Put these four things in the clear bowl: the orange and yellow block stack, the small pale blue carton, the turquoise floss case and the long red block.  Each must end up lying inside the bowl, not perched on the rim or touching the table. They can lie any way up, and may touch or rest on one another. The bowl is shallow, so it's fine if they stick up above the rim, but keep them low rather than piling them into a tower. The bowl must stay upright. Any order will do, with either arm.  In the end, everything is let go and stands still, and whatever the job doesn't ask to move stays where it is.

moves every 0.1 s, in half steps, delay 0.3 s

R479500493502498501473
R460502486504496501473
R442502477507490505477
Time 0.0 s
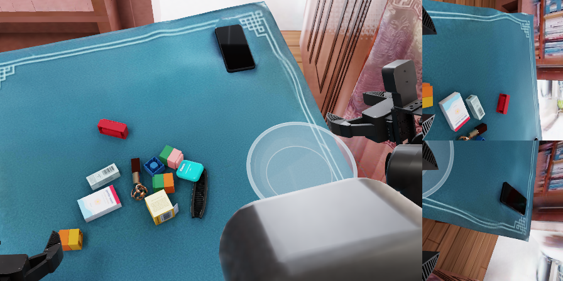C558 R568693393456558568585502553094e589688279 L419693323497557582600500503095e457682208

R437502475510486508488e500502458
R435504473510484508500e512500455
R444506473509484505500
R437504473508484507500
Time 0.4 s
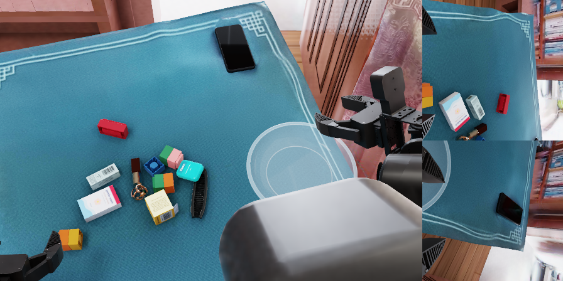C558 R557693389449552568581503559068e586689274 L419693323497557582600500503095e457682208

R435506473506484506500e516498472
R435506473505484504500e531496484
R442506473504482501500
R435504473502482501500
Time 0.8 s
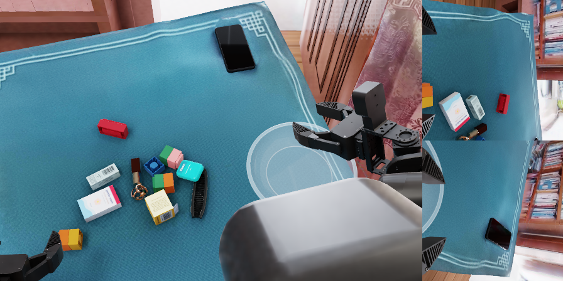C558 R544693384439545565574503568068e587689267 L419693323497557582600500503095e457682208

R435506473501482498500
R435504475499482497500e539494529
R437504475496482494500e545494541
R439504476495482490500
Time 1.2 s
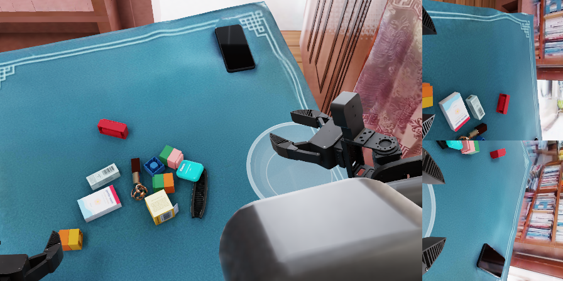C558 R531694379431544558565501576068e592688267 L419693323497557582600500503095e457682208

R432500476495482490500
R434502476494482487500
R435502475493482485500e505490576
R436504477493482483500e499486585
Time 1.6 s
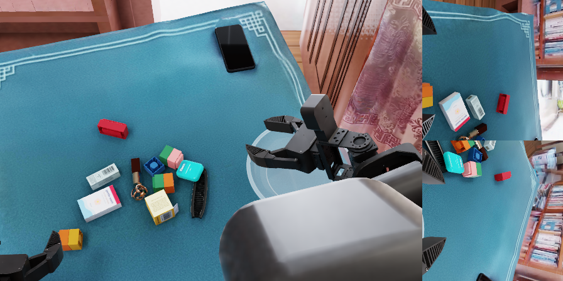C558 R518695374427550547555501583068e596687276 L419693323497557582600500503095e457682208

R437506480494482481500
R437510480492482482500
R445510482493484483500
R461508490497490486500
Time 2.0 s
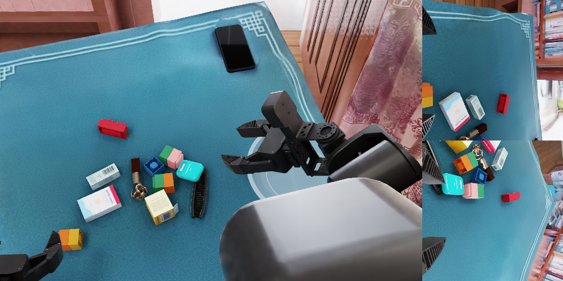C558 R505697368429561535544501590068e594685291 L419693323497557582600500503095e457682208

R470512494499494491500
R474514495499496496500
R479516494499496497500
R482510498499498497500
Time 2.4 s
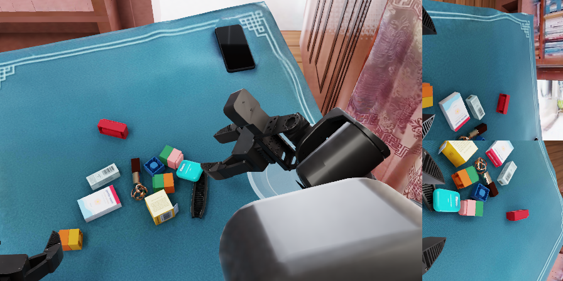C558 R496699366433569527537500593068e589682302 L419693323497557582600500503095e457682208

R487508500
R491508501
R495512502
R494514500
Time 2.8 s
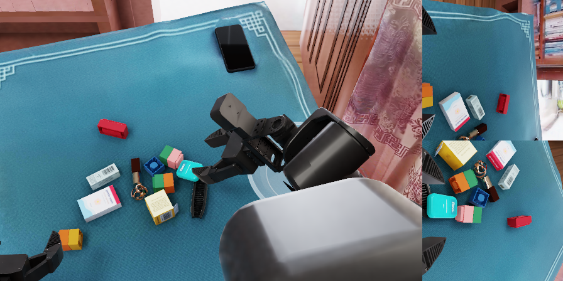C558 R493701365434570525536500593068e587682303 L419693323497557582600500503095e457682208

R494514500
R496512501
R497506501
Re504496506
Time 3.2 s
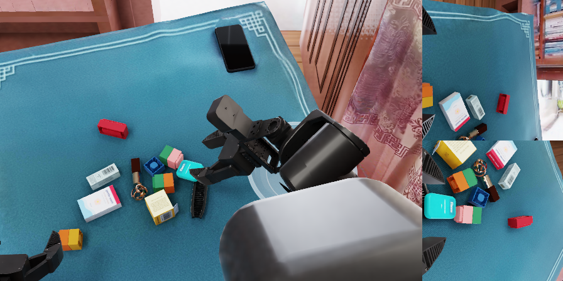C558 R492704365434570525536500593068e586682302 L419693323497557582600500503095e457682208

hold
R503500503
hold
hold
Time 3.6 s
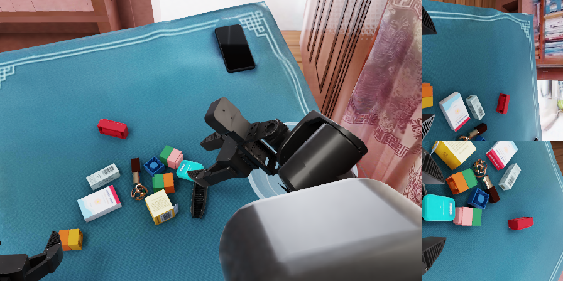C558 R491704365434570525536500593068e587682302 L419693323497557582600500503095e457682208

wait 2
R492516499503502497500
R482530496508504496500
R483526489
R487526493
R490522503503500499500
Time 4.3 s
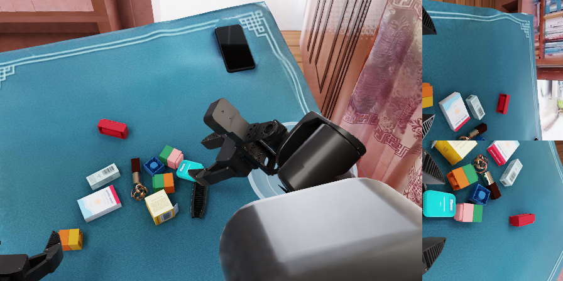C558 R490707366435571529538496593068e586682302 L419693323497557582600500503095e457682208

R489524500
R490520499
R494516500
R494514500
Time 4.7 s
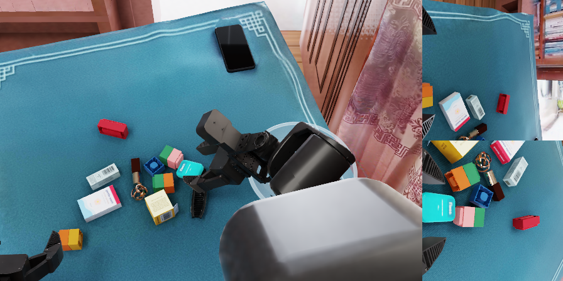C558 R488711366436571529537495593068e585683299 L419693323497557582600500503095e457682208

R494512500
R494514500e506496508
R494514500e506496508
R499508504501500498462
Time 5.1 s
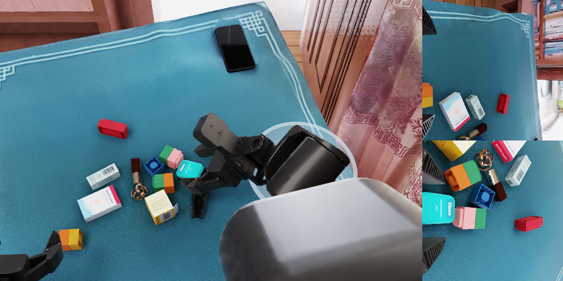C558 R487714366436571529537495593068e585684299 L419693323497557582600500503095e457682208

R496502499500500500462
R498500499500500500470
R498500499500500500488
R498500499500500500490
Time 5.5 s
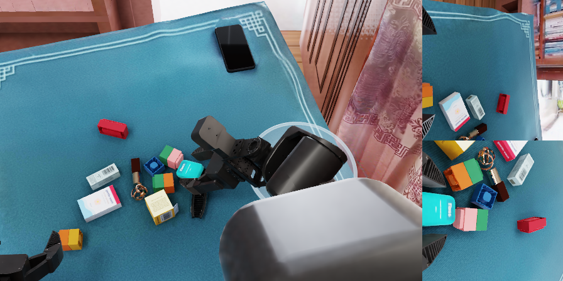C558 R487716366436571530537495593042e585683299 L419693323497557582600500503095e457682208

R498500499500500500490
R498500499500500500490
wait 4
R500480500
R500458500
R502438501
R511432500
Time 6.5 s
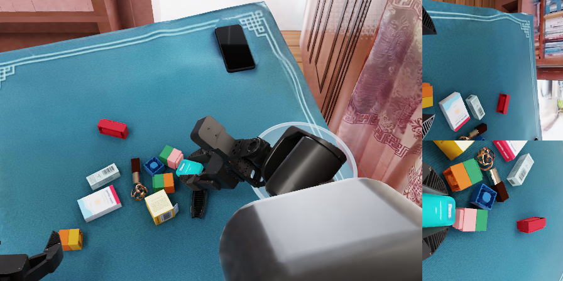C558 R487715366437572530538495592041e585683300 L419693323497557582600500503095e457682208

R532440501502494505490
R547450504504492508490
R562468505502492507490
R561476501502490507490
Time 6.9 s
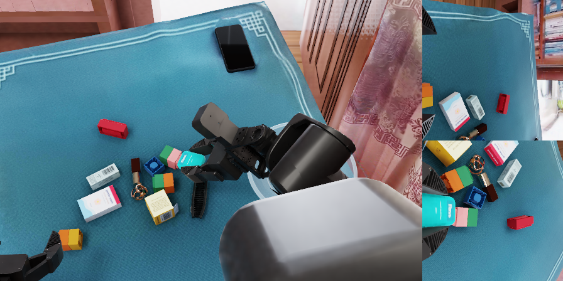C558 R491701366434570528535495593041e589681304 L419693323497557582600500503095e457682208

R569486503500492506490
R568488501500492506490
R570492502502492507490
R570494502502490507490
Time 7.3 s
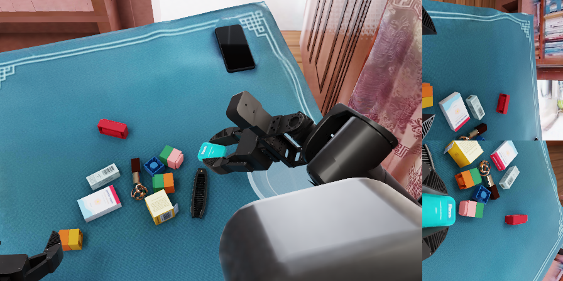C558 R502697366429567524530496595041e600679302 L419693323497557582600500503095e457682208

R572500500500490506490
R573500503500492506490
R573506503498492506490
R573506503498492506490
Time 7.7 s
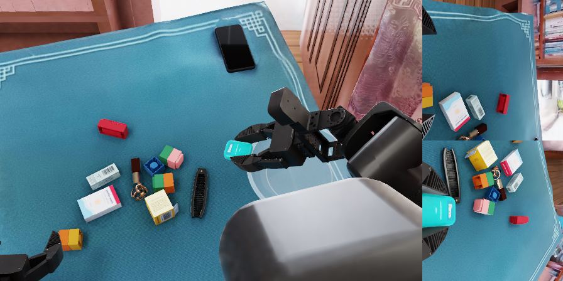C558 R515695366424562519522497597041e614676296 L419693323497557582600500503095e457682208

R573508503500492506490
R571510502500492506490
R572514500498492506490
R571516502498492506490
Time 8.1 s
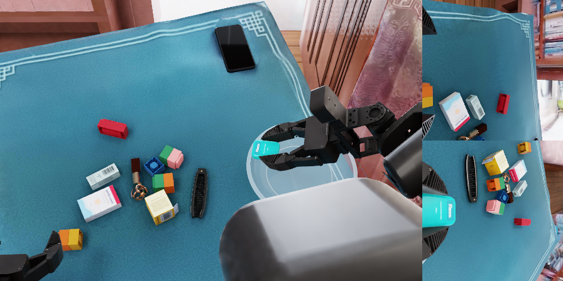C558 R531696366419557513515498599041e625672288 L419693323497557582600500503095e457682208

R569524503498494506490
R567528503498494506490
R558538499498494506490
R544542501499494504490
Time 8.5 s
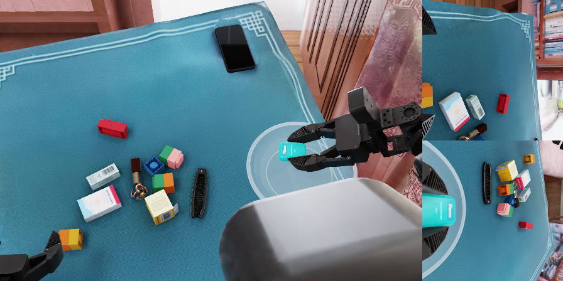C558 R543698367416554508509499600041e629669284 L419693323497557582600500503095e457682208

R526534499
R513530500
R503528497
R501526496
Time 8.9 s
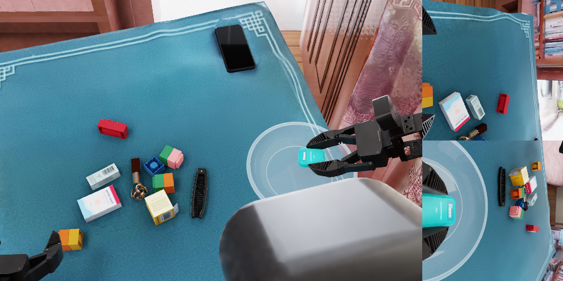C558 R552706367415552505505500600041e630669281 L419693323497557582600500503095e457682208

R501520498
R500516500
R500512500
R500512500
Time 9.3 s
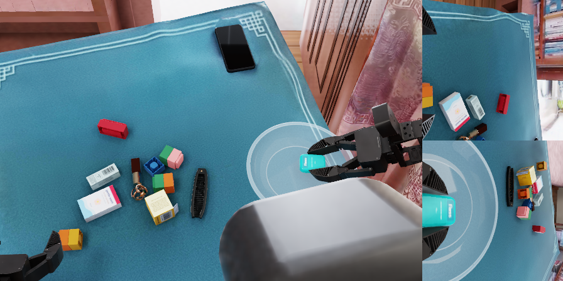C558 R552711367415552504505500600041e629670281 L419693323497557582600500503095e457682208

R499512502
R500512500
R500510500
R500504500
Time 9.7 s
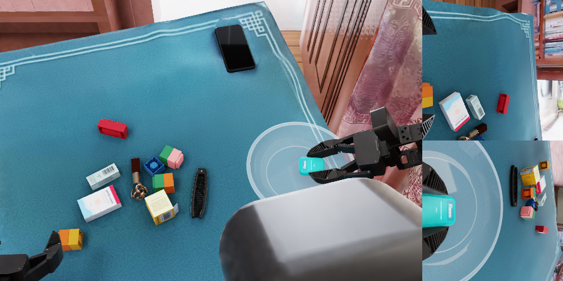C558 R552714367415552504505500600041e628671281 L419693323497557582600500503095e457682208

hold
hold
hold
R500496500500500500514
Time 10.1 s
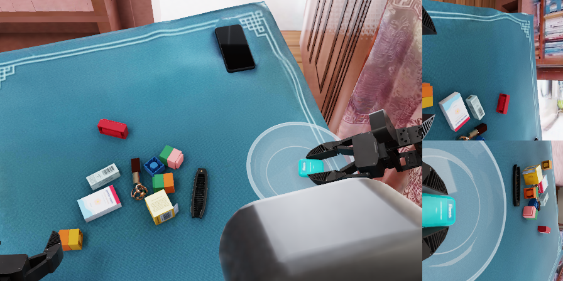C558 R553715367415552504505500600041e628671281 L419693323497557582600500503095e457682208

R500496500500500500514
R500498500500500500512
R502498501500500500505
hold
hold
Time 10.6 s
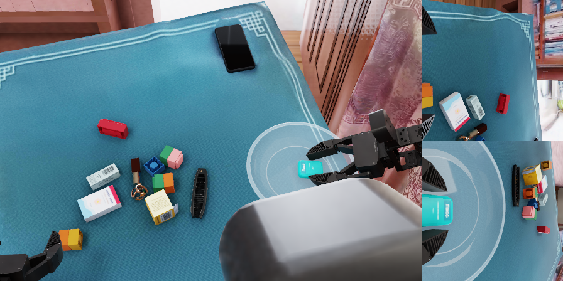C558 R552715367414552504505500600053e628671281 L419693323497557582600500503095e457682208

hold
R506480500 L517504493500498500475
R513462500 L536510488498498499475
R522448499500502500500 L552522487498496499480
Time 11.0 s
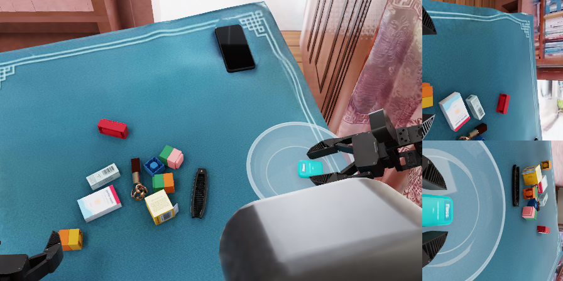C558 R552714367414552504505500600054e629670281 L419693323497557582600500504093e459682207

R526444499500506500500 L553530489497494501491
R535448504500516500500 L542540500e518486473
R540452508500524500500 L525544513496498499500e495490483
R547460511500528500500 L507544511
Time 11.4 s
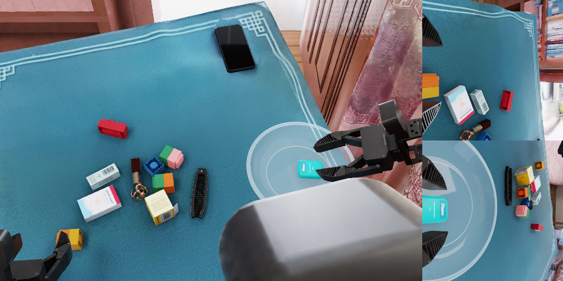C558 R556705367414551506507500600054e631668279 L426697321494558581600501507071e463681204

R551464512502528501500 L506530513
R555470513500530500500 L500514506
R557474514500530500500 L499506502e481492489
R559476515500528500500 Le475490487
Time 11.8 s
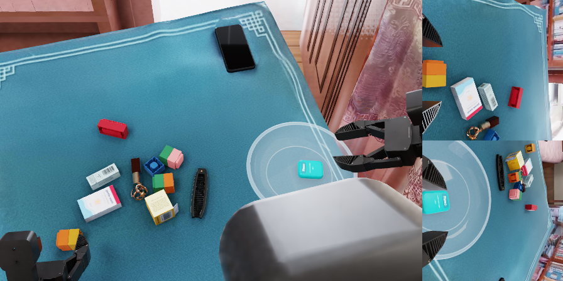C558 R567695370418551525529500596054e634666271 L430704324493559580600500508071e464680201

R560480517500528500500 L497502497
R557484518500528500500e482514474 L498502499
R550488514500524500500e482514479
R536490511500518500500 Le483490489
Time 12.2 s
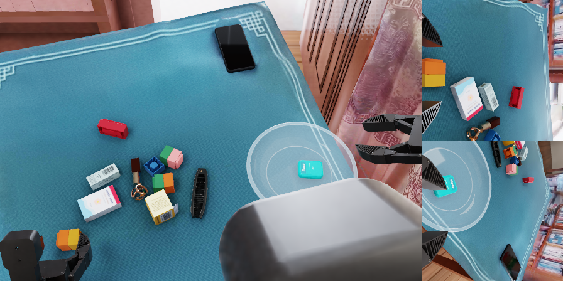C558 R578691373424551540546500589054e633667265 L430704324493559580600500508071e462679200

R531494509500512500500 Le479490488
R527496508500508500500 L495502496
R525498507500508500500
R521498506500506500500
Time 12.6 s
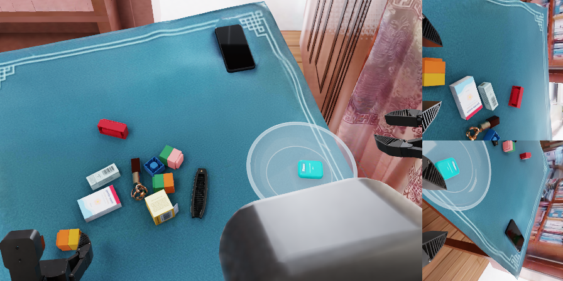C558 R586689376430551549558500582054e631669262 L430704324493559581600500508071e460679200

R516500504 Le484490490
R514500503 Le481490489
R512498502 L496502499
R514496503
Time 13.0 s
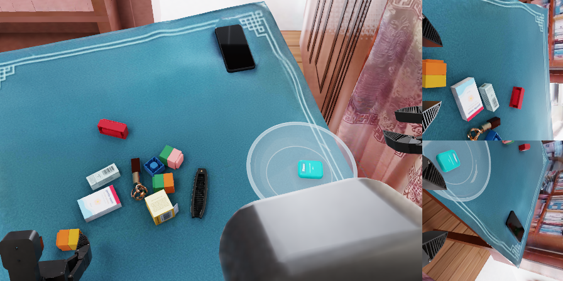C558 R590688377432551552561500579054e631669261 L430704324494559581600500508071e459678199

R514498503
R509498503 Le486492493
Le486492493
hold
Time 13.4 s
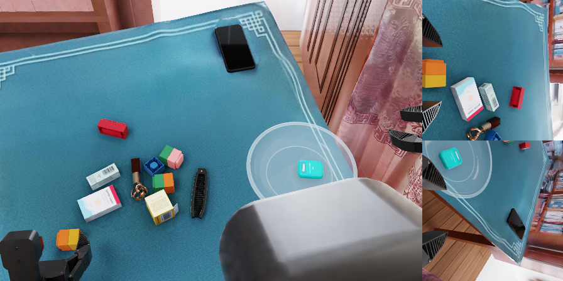C558 R593688378432551552561500579054e631668262 L430705324493559580600500508071e456677198

hold
hold
L498516506
L498528512
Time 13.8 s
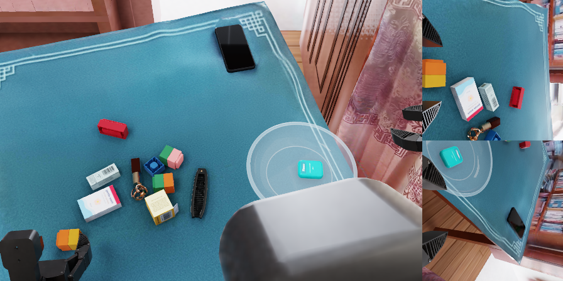C558 R593688378432551552561500579054e632668262 L430705324493559580600500508071e455676197

L501524509
L500518511
L500518513
L501520509e486496497
L501514509e486494497
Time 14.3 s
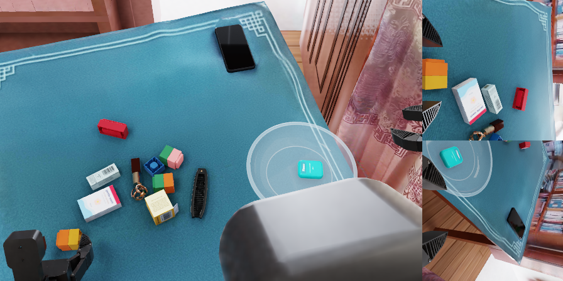C558 R593688378432551552561500579054e632668262 L429709326493559580600500508071e454676198

L501512504
L502510505
L500510506
L500512506
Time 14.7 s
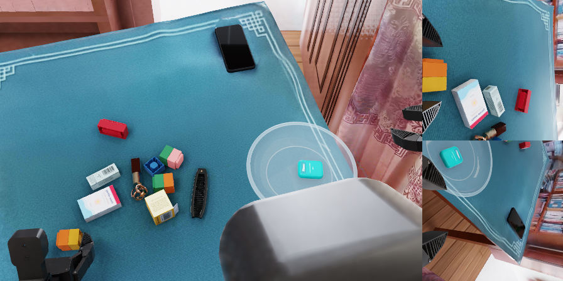C558 R593688378432551552561500579054e632668262 L429713328493559580600500508071e452676198

L500510506
L501504504502500501462
L499500502502500501462
L500502500500500500470
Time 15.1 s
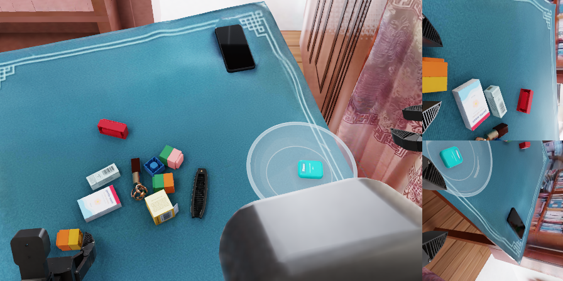C558 R593688378432551552561500579054e632668262 L429714329493559581600500508067e452676199

L500502500500500500488
L500502500500500500492
L502502501500500500492
L503502499500500500492
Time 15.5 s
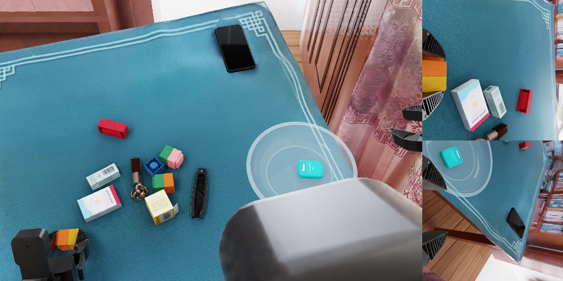C558 R593688378432551552561500579054e632668262 L429714329493558581600500509041e452676199

hold
hold
hold
hold
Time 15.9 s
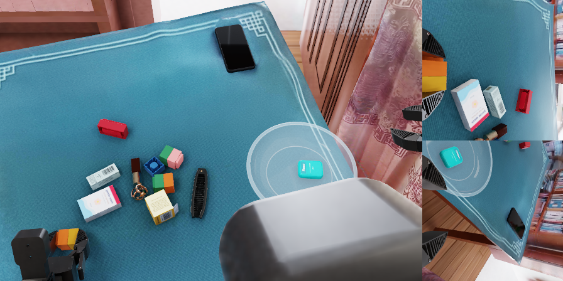C558 R593688378432551552561500579054e632668262 L429714329493558581600500508041e452676199

L500478500
L500456500
L508434507
L517430512502502501490
L536438519502508501490
L546448525504510501490
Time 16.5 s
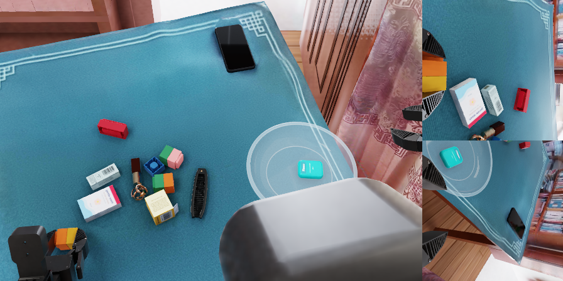C558 R593688378432551552561500579054e632668262 L431707328494560580600500508041e451678202

L561464526504514501490
L565470527502518501490e472504530
L567480526500518500490e467504533
L565482527502518501490
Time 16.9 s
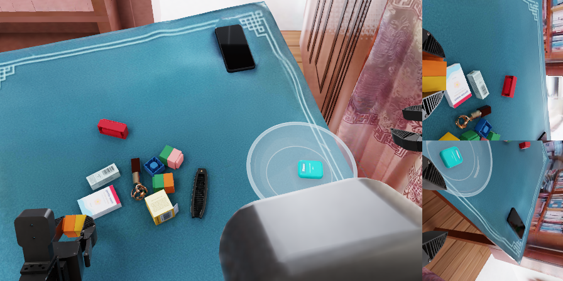C558 R593688378432551552561500579054e632668262 L441699333500559581600500500041e449680208

L570486525503518499490
L568488524502518501490
L570492525502518501490
L569494527502518501490
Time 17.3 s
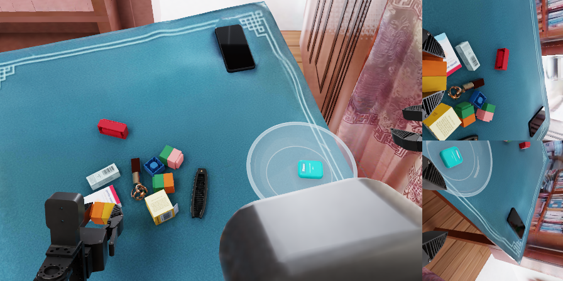C558 R593688378432551552561500579054e632668262 L454697337510559580599500488041e445681215

L567498526500518500490e473502546
L565496525500518500490e472500547
L563496525500518500490
L565498525500518500490
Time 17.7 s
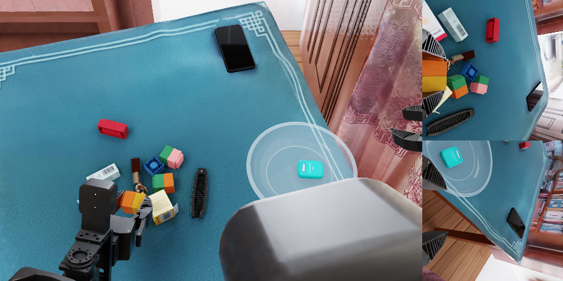C558 R593688378432551552561500579054e632668262 L467696342519559579597499477041e442683222

L565498525502518501490
L565496525502518501490
L566496524500518500490
L567496526500516500490
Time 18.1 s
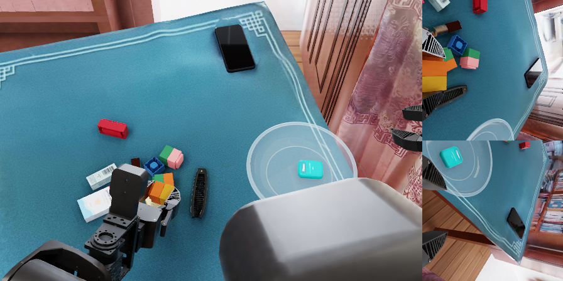C558 R593688378432551552561500579054e632668262 L482696347530559575593499464041e440683233

L567496526500516500490e489494560
L566498524500518500490e487490559
L561498526501518503490
L565496525502518501490
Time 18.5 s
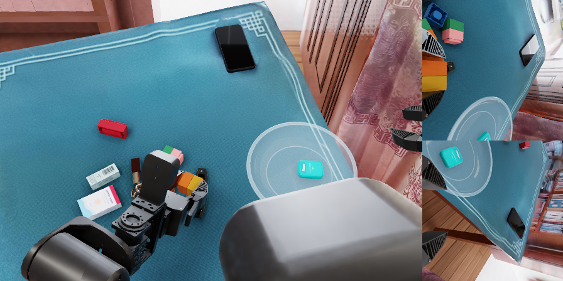C558 R593688378432551552561500579054e632668262 L496696352539559571588499453041e439683244

L567496526502518501490
L565498525502516501490
L568498524500518500490
L568500524500518500490e502482558
